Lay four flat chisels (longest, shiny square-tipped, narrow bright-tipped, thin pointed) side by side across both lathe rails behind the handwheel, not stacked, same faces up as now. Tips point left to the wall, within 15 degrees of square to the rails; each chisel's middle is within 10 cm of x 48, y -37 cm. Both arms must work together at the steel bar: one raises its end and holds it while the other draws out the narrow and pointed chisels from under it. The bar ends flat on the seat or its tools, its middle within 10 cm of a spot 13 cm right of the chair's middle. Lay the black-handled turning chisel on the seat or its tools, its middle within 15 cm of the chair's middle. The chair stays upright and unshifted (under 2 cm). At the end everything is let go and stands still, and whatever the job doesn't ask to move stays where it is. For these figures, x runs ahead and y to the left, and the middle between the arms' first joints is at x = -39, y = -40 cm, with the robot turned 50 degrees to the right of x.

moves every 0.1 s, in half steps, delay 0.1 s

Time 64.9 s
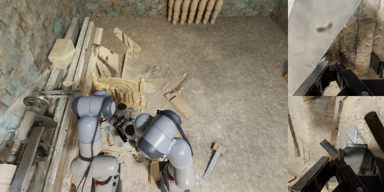C556 R480818362499598521400499498042e518660310 L459842393499600495419496441050e435676350

R492502508 L486404503
R492502508 L461400485
R492502508 L432406465
R493502506 L402416445
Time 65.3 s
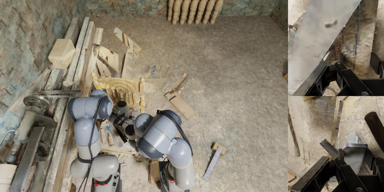C556 R480818362499598521400499498042e518660310 L459834394500600495419497442050e432672346

R493502506 L387424432
R495502507 L379410431504498502490
R498502506 L379392433508500501490
R500510504 L378364455510502502490
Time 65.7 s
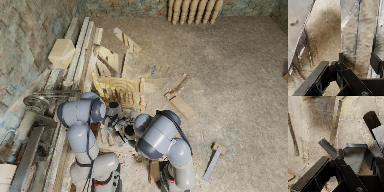C556 R479818362498598522400499497042e517660310 L445827386501600494418497442050e428664335

R502516501 L372342469513502505490
R503532497 L369332496511500509490
R502546494 L369328516512498512490
R503560493 L381332540511496511490
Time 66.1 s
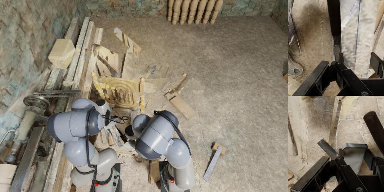C556 R478820362498598522400499495042e514662310 L430809383504600496417501444050e430654315

R501570492 L390338560509494508490
R502570494 L394342574507492505490
R502568496500506500490 L394346585506492501490
R502560501500508500490 L391348588506492501490
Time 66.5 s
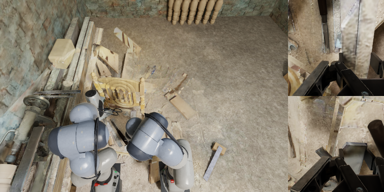C556 R479829360498598522400499493042e505669311 L415788390500600497417499444050e438651301

R502550505500508500490 L389348587504492500490
R501538507500510500490 L381350584504492502490
R504528506500510500490 L378352583503490503490
R505520504499512502490 L363368581500482504490
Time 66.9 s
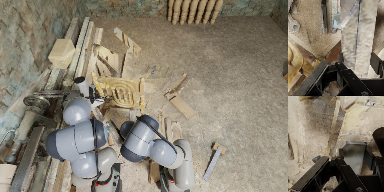C556 R478836360498597522400500492042e497676311 L401766402501600499420500441050e436651301

R506516502499512502490 L349382579498474506490
R506512502499512502490 L330408571493458506490
R507508503499512502490 L317428568491446505490
R507506503499512502516 L311454556489436506490
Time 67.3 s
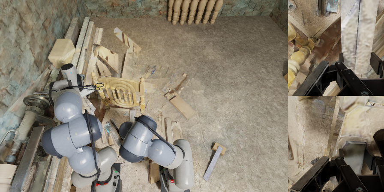C556 R478838360498597522400500492042e495677311 L382752411499600496429497430050e428653308

R507506503499512502516 L308474547488430508490
R509506504500510500516 L310486537488428508490
R514506502499508497510 L315492530487426510490
R519498495 L320490525487426510490
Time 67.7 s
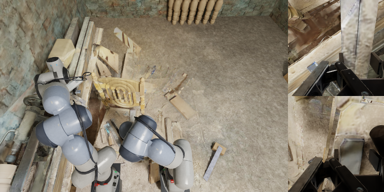C556 R477837361497597523400498496058e495678312 L358752415499599489456490411050e414659320

R518490493 L320488523486426512490
R517464492 L330496517486432512490
R515438491 L339506512486436512490
R531400498 L376524499492452509490
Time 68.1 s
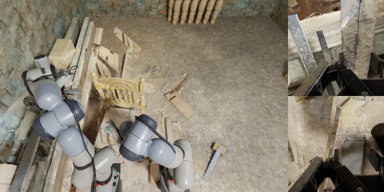C556 R477836362497597523400498497058e498675312 L336755417502598482488482402050e403668330

R549370503 L410536488494466508490
R595372512 L444528483497480507490
R631386514492496499500 L463512480497486507490
R651418514490496498500 L470496485501490509490
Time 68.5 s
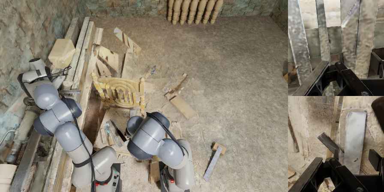C556 R484820372499596526400499499058e512665312 L329764416504598479499479402050e396676336

R649442512489496500500 L471488487501492509490
R623462502489496500500 L471490486501494509490
R597474496492494499500 L471492486501494509490
R565486486492494499500 L470496485501494509490
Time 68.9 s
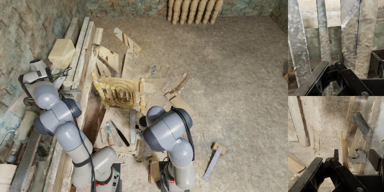C556 R505812380498597525400498500058e528657315 L329766417504598479499479402050e396676336

R545492480492494499500e571484511 L470498485501494509490
R523500471492494499500e555488508 L470498485501492509490
R515502470492496499500 L470498485501492509490
R507500473494498498500 L468498484501492509490
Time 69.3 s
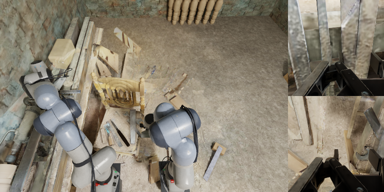C556 R510811380498597524400498498058e533655316 L329768417504598479499479402050e396676336

R501500472494498498500 L468498484501494509490
R500500474 L468498484501494509490
R501500477 L468498484501494509490
R500500480 L468498484501494509490
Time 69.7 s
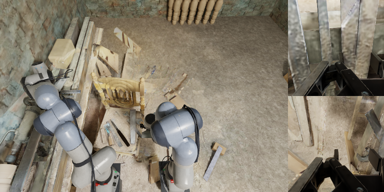C556 R511811379499597523400499498058e536655317 L329771417504598479500479402050e396677337

R498500484 L468498484499494508490
R499500487 L470502485499494508490
R500502489 L470508485499494508490
R501504492 L470508485499494508490
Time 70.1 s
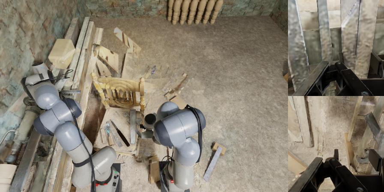C556 R510810378498598522400499497058e538654316 L329771417504598479499479402050e396677337

R502504496 L470506485499494508490
L470506485499494508490
L470506485499494508490
L470506485499494508490
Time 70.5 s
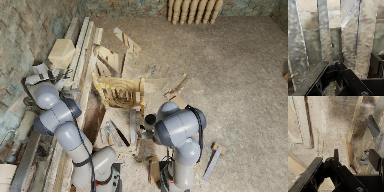C556 R510811377499598522400499497058e539654316 L329771417504598479499479402050e396677337

L470506485499494508490
L472506484499494506490
L472506484499494506490
L477506483499496506490
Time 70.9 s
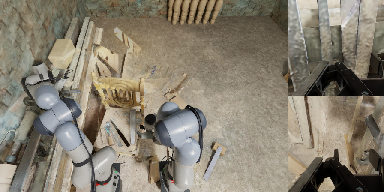C556 R510811377499598522400499497058e539654316 L327771416502598480501479402050e395677337

L484506487
L490506487
R500500500 L500500500500500500490
hold
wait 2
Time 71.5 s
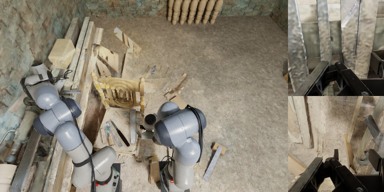C556 R510811377498598522400499497058e538654316 L326771416501598480502480402050e395677336

hold
hold
hold
hold
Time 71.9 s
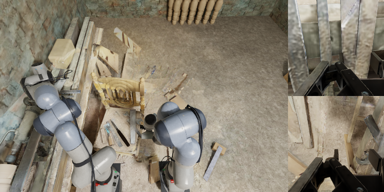C556 R510810377498598522400499497058e538654316 L326771416501598480502480402050e395677336

hold
hold
L500498500
hold
L500496500500500500514
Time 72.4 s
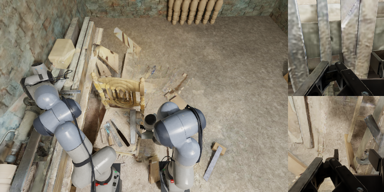C556 R510811377499598522400499497058e538654316 L326771416501598480502480402050e395677336

L500496500500500500510
L500496500500500500510
L500496500500500500506
hold
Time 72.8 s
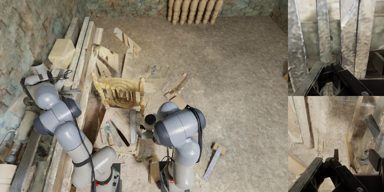C556 R510811377499598522400499497058e538654316 L326771416501598480502480402061e395677336

L504498502
L504498502
hold
hold
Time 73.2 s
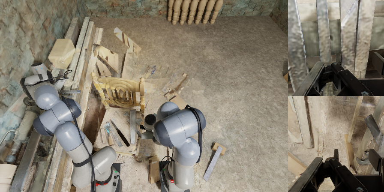C556 R510811377499598522400499497058e538654316 L326771416501598480502480402060e395677336

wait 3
L502494501
L502486501
L502468505
L503452508
L512430512
L523416518
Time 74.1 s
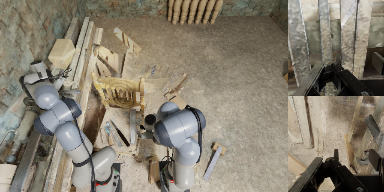C556 R510811377499598522400499497058e538654316 L326765417500598480502480402060e397676336

L542414520
L558416522
L563432520
L560448517
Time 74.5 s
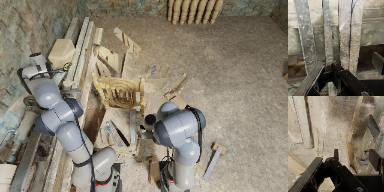C556 R510811377499598522400499497058e538654316 L331753420499598479501479402060e399674336

L545468511
L533482505
L521494502501498494500
L514500502501498494500
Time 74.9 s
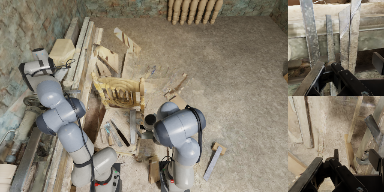C556 R510811377499598522400499497058e538654316 L337747422499598479501479402060e402672335

L513504501501498494500
L510504502502498494500
L510504502502498494500
L509504504502498494500
L509504504502498494500
L509502504
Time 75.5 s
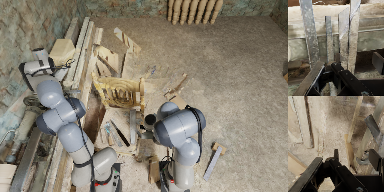C556 R510811377499598522400499497058e538654316 L338747422499598479501479402060e402672335

L506502502
hold
hold
hold
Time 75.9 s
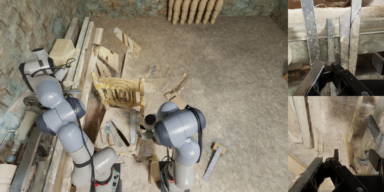C556 R510811377499598522400499497058e538654316 L339747422501598480502480402060e402672335

hold
hold
hold
hold
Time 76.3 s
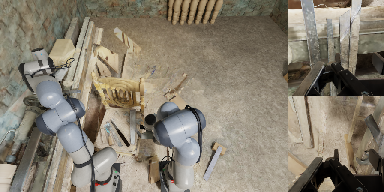C556 R510811377499598522400499497058e538654316 L339747422501598480502480402060e402672335

hold
hold
hold
hold
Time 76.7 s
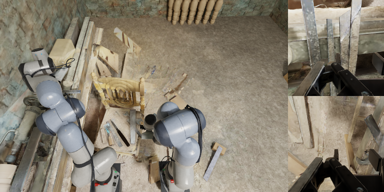C556 R510811377499598522400499497058e538654316 L339747422501598480502480402060e402672335

hold
hold
hold
hold
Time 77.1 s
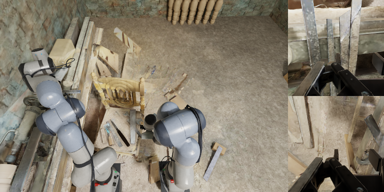C556 R510811377499598522400499497058e538654316 L339747422501598480502480402060e402672335

done
